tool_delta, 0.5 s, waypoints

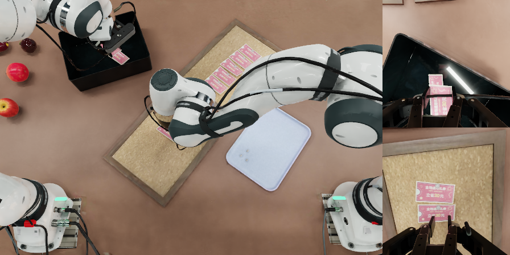R -88 988 343, -2 100 -5, 74 -1 -67, 29. L -307 924 648, -4 100 2, -67 -1 -74, 46. Camera 1038, -1 94 34, 100 1 0

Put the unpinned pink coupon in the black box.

R513491492501506502499 L484481578501505501460
